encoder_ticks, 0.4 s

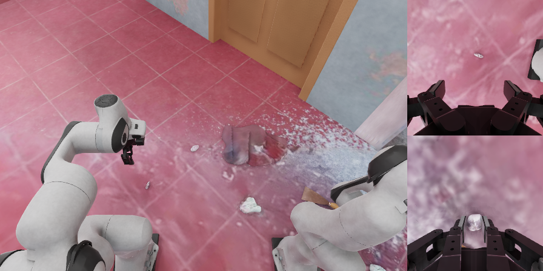R joints -58 6 -3 -172 1 176 59, 140 -597 26, -2 2 -100, -24 97 2, 23. L joints 1 -40 0 -156 1 115 41, 323 350 298, -2 1 -100, -100 -8 2, 85. Camera -146 27 1191, 53 3 -85, 3 -100 -1
1388,2113,2014,91,2061,4051,2724,23,2058,1592,2051,267,2058,3357,2517,85

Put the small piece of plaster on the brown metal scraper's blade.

1442,1977,2020,70,2019,3938,2665,0,2103,1645,1997,161,2018,3516,2311,73
